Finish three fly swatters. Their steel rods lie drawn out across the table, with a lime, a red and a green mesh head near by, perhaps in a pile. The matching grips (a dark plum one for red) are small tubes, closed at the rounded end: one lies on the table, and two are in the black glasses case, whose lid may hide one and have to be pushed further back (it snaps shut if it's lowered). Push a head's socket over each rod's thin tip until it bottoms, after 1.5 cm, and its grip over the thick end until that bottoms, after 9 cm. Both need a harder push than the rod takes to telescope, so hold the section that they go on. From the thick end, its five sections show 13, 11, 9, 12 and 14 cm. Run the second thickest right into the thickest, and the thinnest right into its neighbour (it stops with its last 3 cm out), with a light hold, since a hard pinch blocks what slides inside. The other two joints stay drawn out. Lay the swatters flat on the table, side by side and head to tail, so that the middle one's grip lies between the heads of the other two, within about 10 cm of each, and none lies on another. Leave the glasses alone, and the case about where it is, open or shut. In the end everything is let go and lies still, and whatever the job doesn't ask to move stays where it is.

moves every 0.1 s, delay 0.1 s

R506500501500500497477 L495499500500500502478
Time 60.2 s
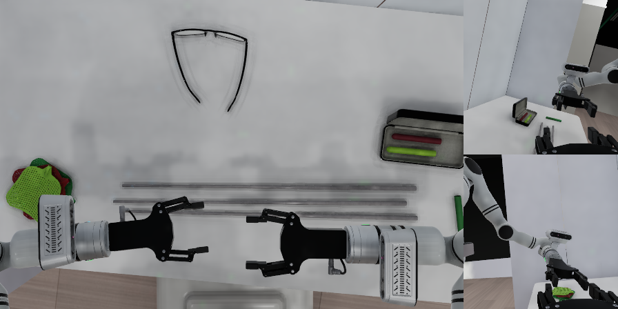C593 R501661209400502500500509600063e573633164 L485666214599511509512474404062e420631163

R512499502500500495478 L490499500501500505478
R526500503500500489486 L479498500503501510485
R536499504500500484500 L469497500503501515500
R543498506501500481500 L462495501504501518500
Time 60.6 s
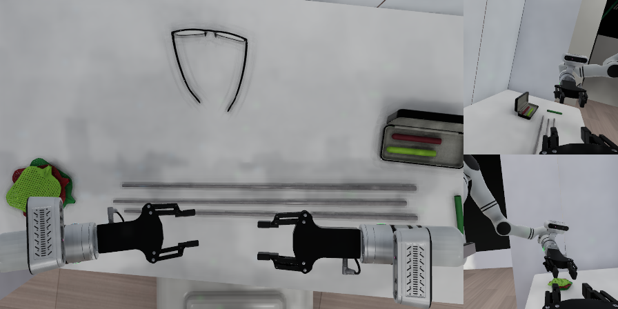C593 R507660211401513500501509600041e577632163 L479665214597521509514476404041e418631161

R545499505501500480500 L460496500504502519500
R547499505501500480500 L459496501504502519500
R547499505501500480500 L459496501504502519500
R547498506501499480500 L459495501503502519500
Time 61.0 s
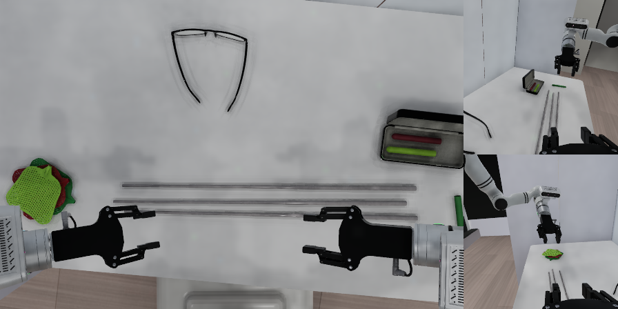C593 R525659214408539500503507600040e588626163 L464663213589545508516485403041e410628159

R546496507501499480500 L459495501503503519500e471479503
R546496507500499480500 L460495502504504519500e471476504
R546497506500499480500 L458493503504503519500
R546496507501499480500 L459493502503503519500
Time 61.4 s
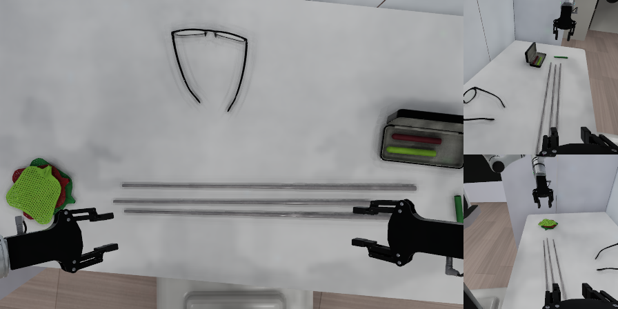C593 R543658217422563500504504600040e597616167 L448661213574567506515492402041e400620160

R546496506501499480500 L459494501502504519500
R546495506500499480500e516466508 L459494501502504519500
R546495506500499480500e514466508 L459493502502504519500e478468504
R547493509500499480500 L459493502502504519500e479466503
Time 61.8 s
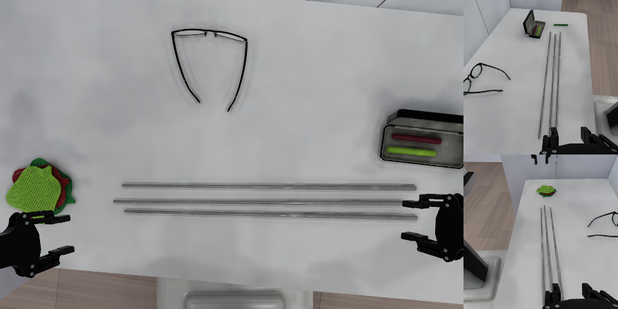C593 R561657220443582500503502600040e602605170 L431659212554584504511497401041e393611162

R547495508500499480500 L458491503502504519500
R546494507500499480500 L459492502501504519500
R546494506500499480500 L459492502501504519500
R544494507500499481500 L461492502501505518500e489470503
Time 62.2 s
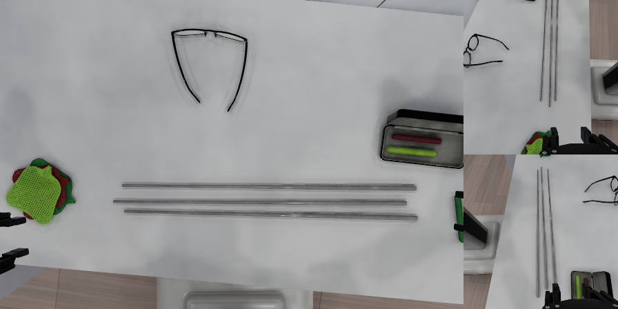C593 R580655223468595500502501600040e604594174 L415656212530595502506500400041e387600164

R542494506499499482500 L463492502500505517500e490469501
R530495505500499487500e501482503 L473493503501503512500
R519496504500500492500e502487500 L483495503501502508500
R509497502500500496500 L492498501500501504500
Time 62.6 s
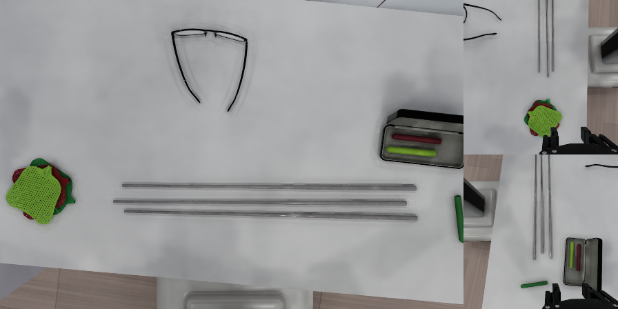C593 R594654226489599500501501600040e604587176 L403654212511599500500500400041e384591165

R503499501 L497499500e498494499
R501500500 Le498495498
hold
hold
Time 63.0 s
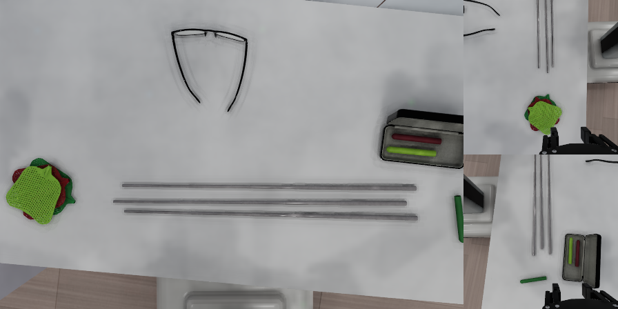C593 R595653226491600500500500600040e604586176 L401653212509600500499500400041e383589165

hold
R500506498500500500477 L507502500
R498513496500500500477 L515504501499500499500
R495529489500501499485 L533510501498501497500
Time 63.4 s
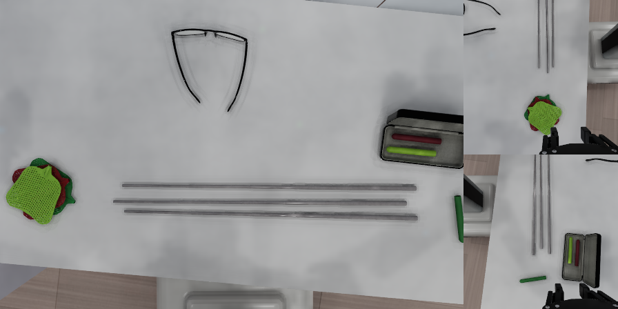C593 R595654226492600500500500600026e605588175 L403654212508600500500500400041e384590165

R492541485500501498500 L547514501497500496500e512508516
R491550480499500498500 L556516501497501495500e516509519
R491552479499500498500 L558515503497501495500
R490553479 L559516502496501495500
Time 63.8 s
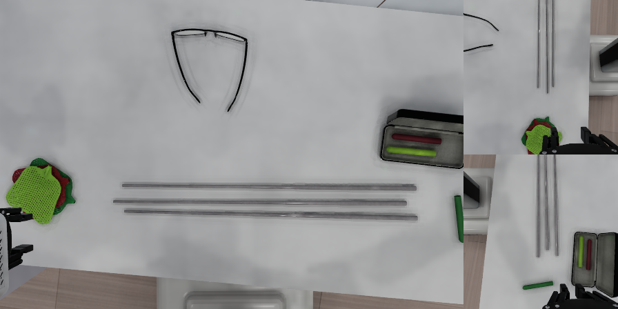C593 R593671220495600501501499600017e606597169 L421659213514599496501495400041e389593172

R490553480499501498500 L559516502496501495500
R489552480 L558516502497501495500
R488550481499500498500 L558517501497501495500
R492542484 L558517501496500496500
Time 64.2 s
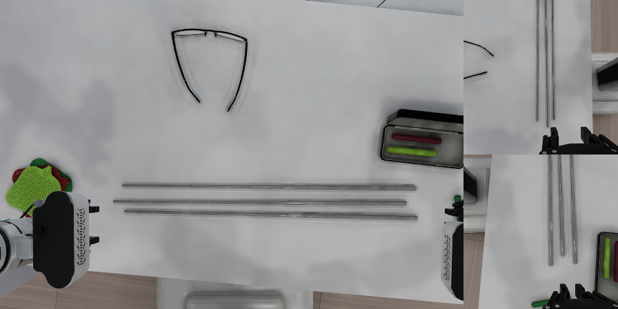C593 R590692213499600500502500600017e605609162 L444666215520598491501491400041e399600181

R493534489 L559516501496500496500
R497521494 L559516501497501495500
R498512497 L558516500497501495500
R499505500 L558516500496500496500
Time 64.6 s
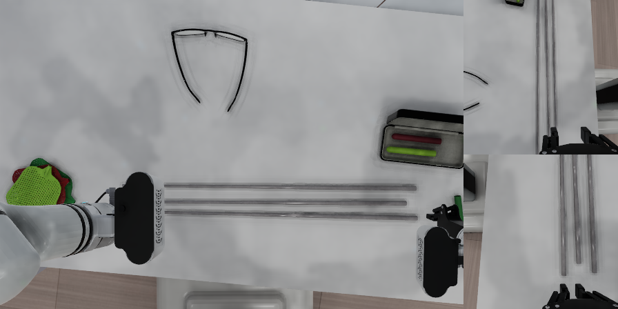C593 R588703209500600500502500600017e603615158 L466672217526596486501486401041e413604188

R499502499 L559516500496500496500
L557516500496501496500
L555515499497501496500
L540511499498500497500
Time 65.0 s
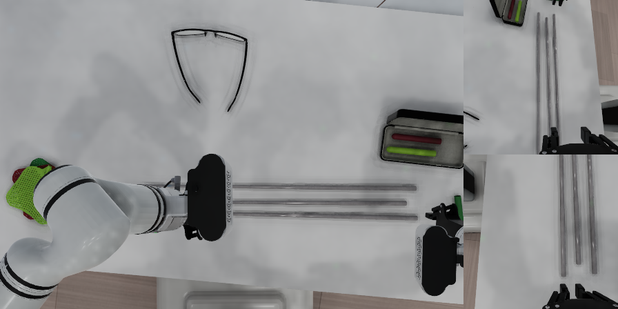C593 R588704209500600500502500600017e602615158 L489679218532593481500480402041e429606193

L527507498
L512504500
L506501499
hold
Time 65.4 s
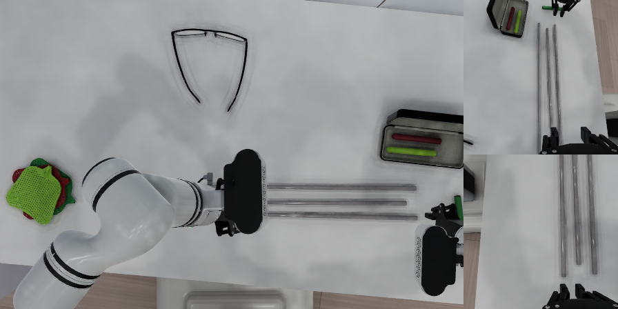C593 R588704209500600500502500600017e602615158 L498681219534592480500479402041e437606194

hold
R499501500
R497502500
R495503500
R494504501
R494503501
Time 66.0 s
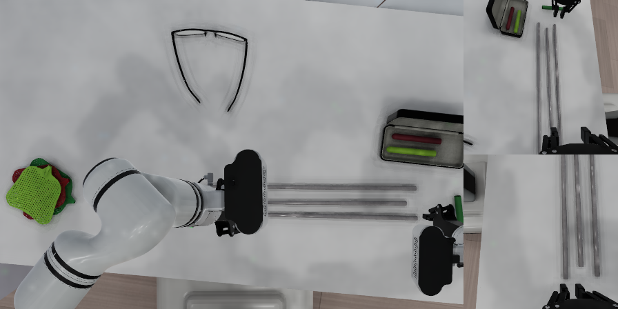C593 R587705208500600499502501600017e602616158 L498681218534592480500479402041e437606194

R494502502
R493502502
R494502502501500499500
R494502503
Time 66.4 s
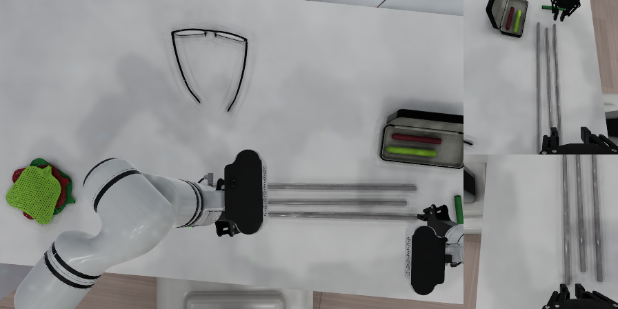C593 R585706208500600499502501600017e601617159 L498681218534592480500479402041e437606194

R493503502
R494503502
R494503502
R493503503
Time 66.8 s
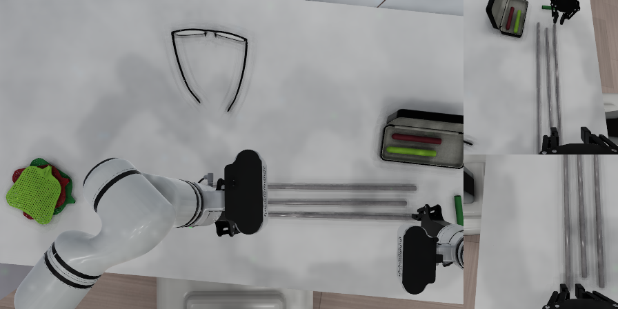C593 R583708208501600499502501600017e600618159 L498681218534592480500479402041e437606194

R494502502
R494502502
R494503502
R494502502
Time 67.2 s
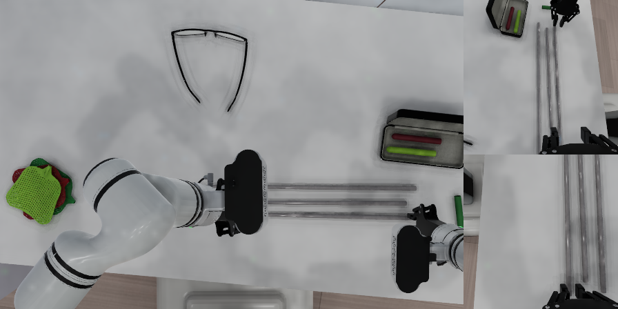C593 R581709208501600499502501600017e599619159 L498681218534592480500479402041e437606194

R496503503
R497505502
R497506502
R499506502
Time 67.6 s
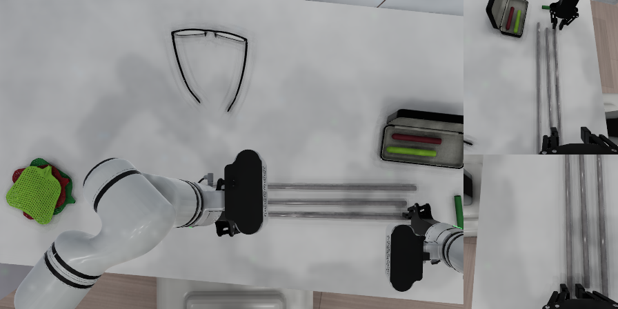C593 R580711208500600500502500600017e598620159 L498681218534592480500479402041e437606194

R500505502
R499503502
R499502502
R499502502
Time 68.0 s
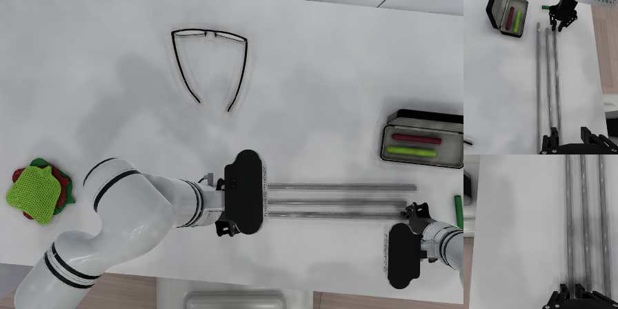C593 R580712208500600500503500600017e597621159 L498681218534592480500479402041e437606194

R499502502
R499502502
R500502502
R500502502
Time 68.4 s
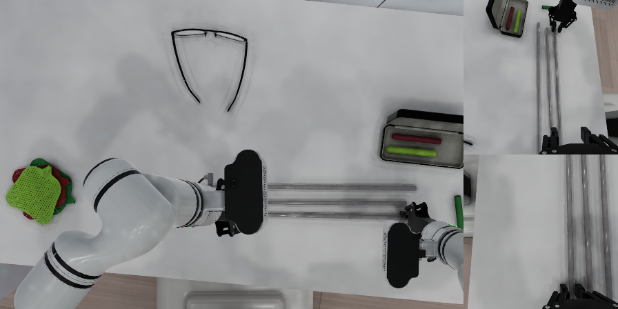C593 R580713208500600500503500600017e597621159 L498681218534592480500479402041e437606194

R499502501
R499502501
R499502501
R500502501
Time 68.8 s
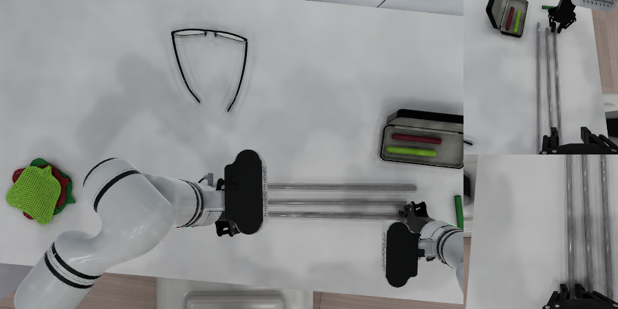C593 R579714208500600500502500600017e596621159 L498681218534592480500479402041e437606194

R500502501
R500502501
R499503501
R499503501
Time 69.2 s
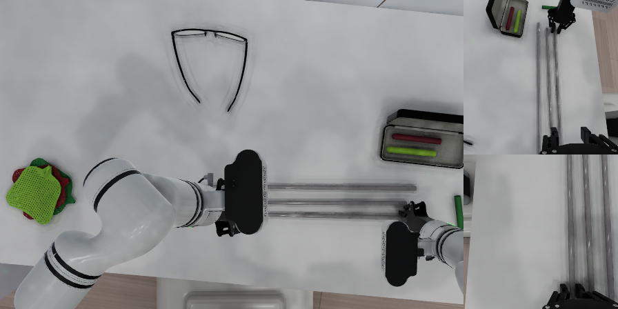C593 R580715208500600500502500600017e596622159 L498681218534592480500479402041e437606194

R500500500
hold
R500499500
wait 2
R501500501500500500484
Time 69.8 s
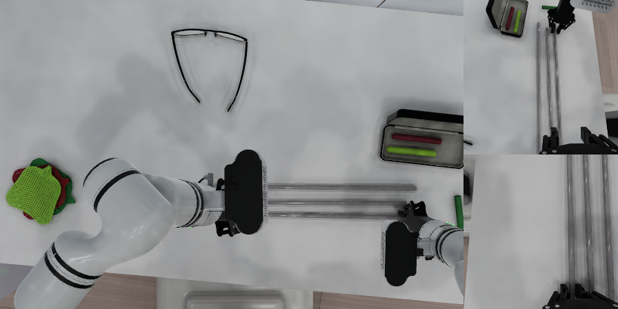C593 R580715208500600500502500600016e596622159 L498681218534592480500479402041e437606194

R501501502500500500484
R501501502500500500492
R501501502500500500492
R500500502500500500492
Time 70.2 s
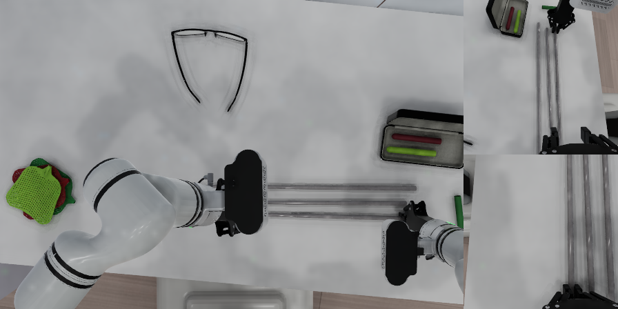C593 R580715208500600500502500600009e596622159 L498681218534592480500479402041e437606194

hold
hold
R500497501
R500494501
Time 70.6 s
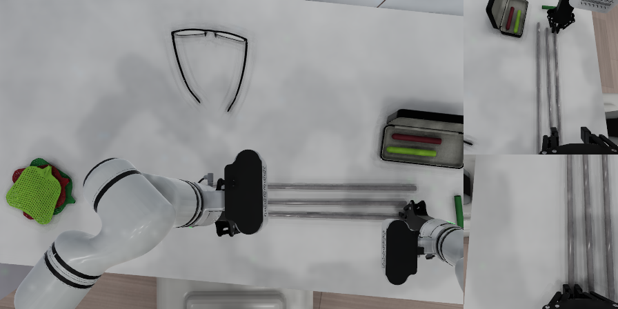C593 R580715208500600499502501600009e596621160 L498681218534592480500479402041e437606194

R500486501
R499480501
R490477503503500500492
R482476505504500500492
